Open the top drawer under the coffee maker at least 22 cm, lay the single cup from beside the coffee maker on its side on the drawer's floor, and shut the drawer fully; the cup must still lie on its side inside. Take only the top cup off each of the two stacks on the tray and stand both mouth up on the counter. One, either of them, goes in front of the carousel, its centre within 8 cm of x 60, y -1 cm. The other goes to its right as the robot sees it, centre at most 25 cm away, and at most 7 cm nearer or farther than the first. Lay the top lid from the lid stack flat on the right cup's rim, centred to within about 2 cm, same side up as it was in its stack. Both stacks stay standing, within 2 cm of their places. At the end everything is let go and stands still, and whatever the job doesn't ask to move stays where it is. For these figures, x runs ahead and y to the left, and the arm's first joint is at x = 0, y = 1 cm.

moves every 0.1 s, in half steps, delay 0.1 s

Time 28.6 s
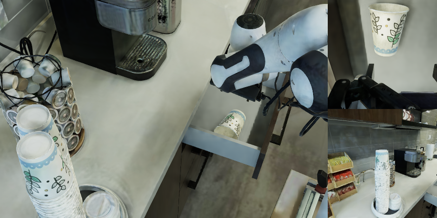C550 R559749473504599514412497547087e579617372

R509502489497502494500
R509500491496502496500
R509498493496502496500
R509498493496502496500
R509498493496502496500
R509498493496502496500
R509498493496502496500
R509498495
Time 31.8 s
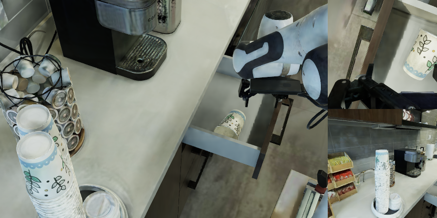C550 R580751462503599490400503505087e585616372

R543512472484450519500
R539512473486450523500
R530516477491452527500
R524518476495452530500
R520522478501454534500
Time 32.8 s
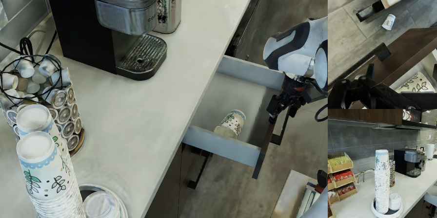C550 R594755451486596477416476451087e591616373

R516528475508458541500
R516528477509458539500
R516532483511460537500
R515534489513462537500
R514536505519470536500
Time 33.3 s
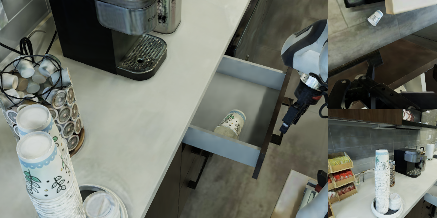C550 R598758444469591473442459429087e594617376

R516538522525476534500
R516540542533484533500
R515542554539490532500
R516546568545498530500
R521550578550504527500
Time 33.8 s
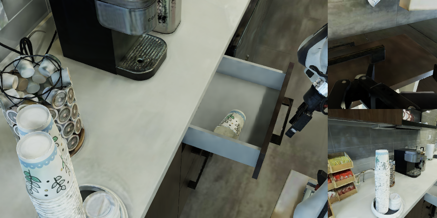C550 R599761446453586482461461416087e597619381

R524552585552508523500
R528556585552508521500
R530556585552510521500
R532558585552510521500
R529556579549510518500
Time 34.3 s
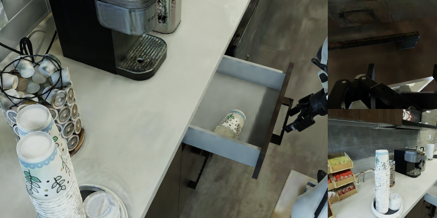C550 R601766459437577509463481409087e601624388

R521554574544508520500
R506548565535508515500
R495542556527506511500
R482536547518506506500
R470530539512504501500
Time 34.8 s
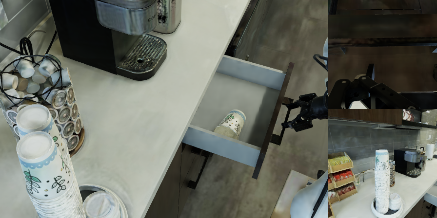C550 R601771470430566527461497408087e605631396

R465526535508504501500
R465524531506504499500
R450524538504504496500
R434526544504504496500
R417526551505504494500
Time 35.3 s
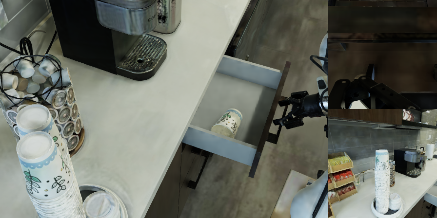C550 R594771474428563529462498408087e604632397

R407524556503504494500
R417524551503504494500
R417524551500506496500
R419524551500506496500
R419526551500508496500
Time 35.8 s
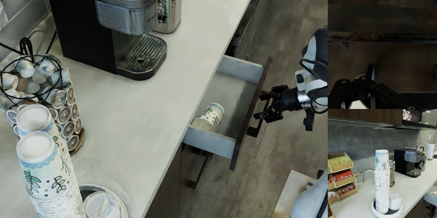C550 R580771480428563529463499407087e599633399

R442526541500508496500
R438526543500508496500
R434526544500508496500
R425528547501508494500
R438528543501508494500
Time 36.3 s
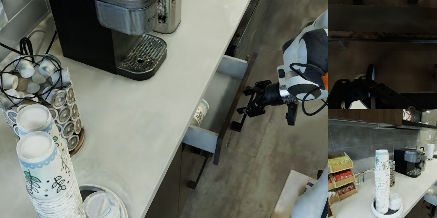C550 R565771486427563529463499407087e593635400

R430528546500508496500
R425526547500508496500
R419528551500508496500
R436528544498508496500
R438528543500508496500
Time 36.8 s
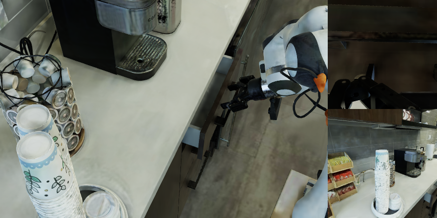C550 R552771492428563529463500407087e588637402

R444528539500508496500
R452528538500508496500
R459528534498508496500
R467528531498508496500
R473528528500510496500
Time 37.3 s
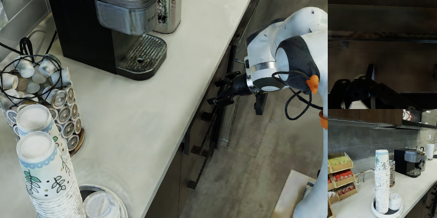C550 R541771497427563528463499407087e584640404

R482528524500510496500
R486528523500510496500
R488528521500510496500
R486528523500510496500
R486528523500510496500
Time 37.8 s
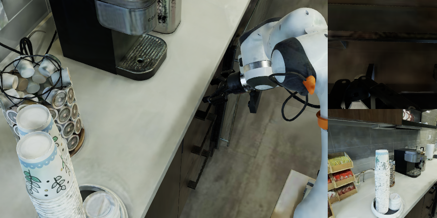C550 R537771499427563528464499407087e582641404

R490528521500510496500
R492528519500508496500
R492528517500508496500
R492528517500508496500
R491526515500508496500
R491526515500508496500
R491526515500508496500
R491526515500508496500
R491526515500508496500
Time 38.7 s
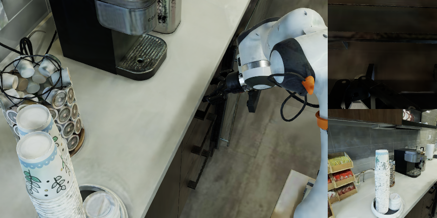C550 R536771500428563529463500407087e582642405

R491526515500508498500
R491526515500508498500
R491526515500508498500
R491526515500508498500
R491526515500508498500
R491524513500506498500
R491522511
R489518507
R489514505
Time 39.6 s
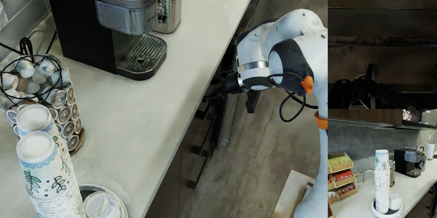C550 R536773501429564530460500408087e581642405

R489510505
R490510503
R490510503
R490510503
R490510503
R490510503
R490510503
R490510503
R490510503
R490510503
R517486491
R542462480
R559436465502498500500
R575414447502496502500
R564402415499490508500
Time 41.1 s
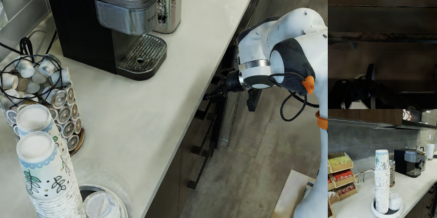C550 R538770502429564531460501408087e582641404

R548398390499486514500
R516398367498480520500
R491400353500476522500
R476402345502472522500
R487430374503480516500
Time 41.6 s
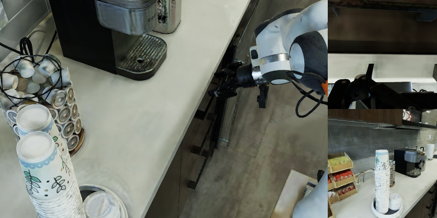C550 R539754491421556526468498405087e587630395

R487430376503478516500
R479426374504476518500
R470416363504472522500
R465410356504472524500
R461406354504472524500
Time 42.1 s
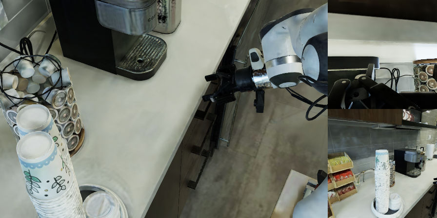C550 R529738472410543512485496401087e589621383

R457406356502474524500
R455408357502474524500
R453410359500474524500
R448414361500474524500
R444416364498474524500
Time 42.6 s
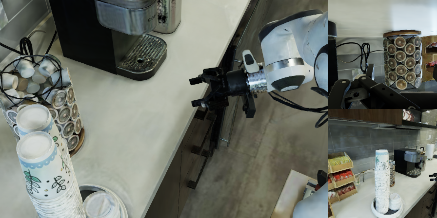C550 R516720451403526496503495400087e590616372

R442418368498476524500
R439418372496476526500
R437418378494478526500
R436418382494480526500
R434418384492482525500
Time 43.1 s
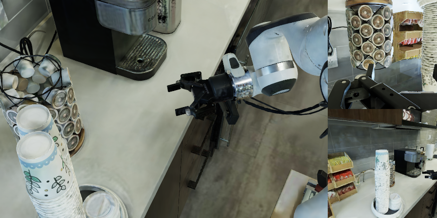C550 R500705430403509477523496403087e589613364

R434416386492482525500
R436416388492480525500
R438416390492480525500
R438418392490480525500
R437418394490480525500
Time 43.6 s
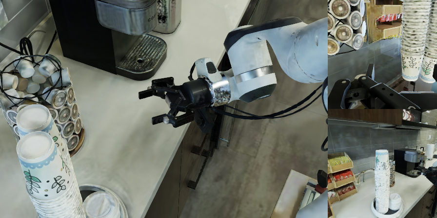C550 R485691412408494462538497407087e587612359

R435418398490480525500
R432416403492482523500
R428416411492484519500
R423414421495490514500
R418412428495496508500
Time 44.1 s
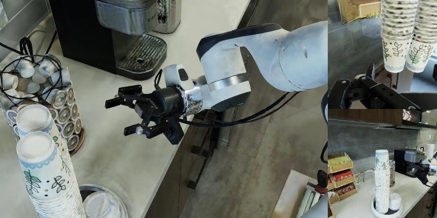C550 R468674391417476449552500415087e584612356

R446438455
R474470480
R500494502501506494500
R511508517501508494500
R511510517501508494500
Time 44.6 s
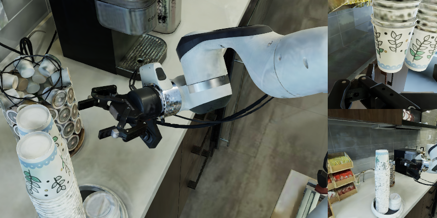C550 R458663381421472446556501417087e583611352

R511510517500508496500
R511510517498508496500
R511510517498508496500
R511510517500508496500
R511510515500508496500
R511510515500508496500
R511510515500508496500
R511510515500508496500
R495508514500494496500
R479504510500478496500
R461502505500462496500
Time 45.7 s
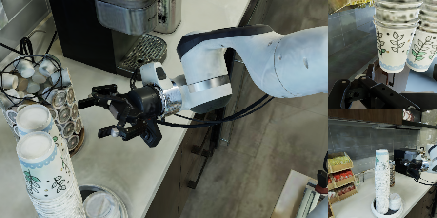C550 R457663382420473446556501417087e582612353

R449502503500452498500
R444504497498450500500
R441506491496452502500
R444504477496458502500
R449500465498466502500
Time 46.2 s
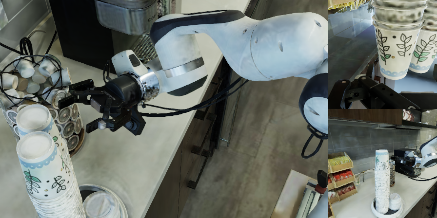C550 R449661381434475429573500432087e575616364

R456496456498472502500
R466492453500476502500
R477496464500480500500
R483498470500484500500
R486502477500488500500
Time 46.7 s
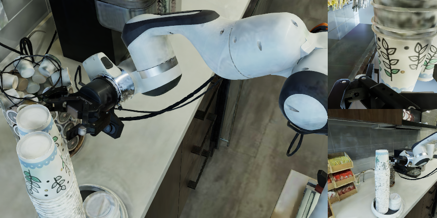C550 R441659373444474422581500442087e568620370

R488506479500488500500
R490508481500490500500
R491510485500492498500
R493510487500492498500
R493510487502494498500
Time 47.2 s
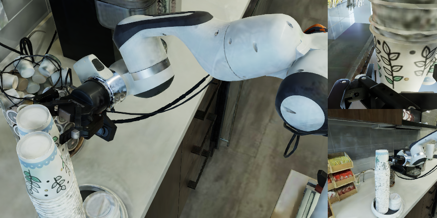C550 R438657369447473420583500445087e567621370

R491510485
R489510485
R491512489
R492514495
R496514500
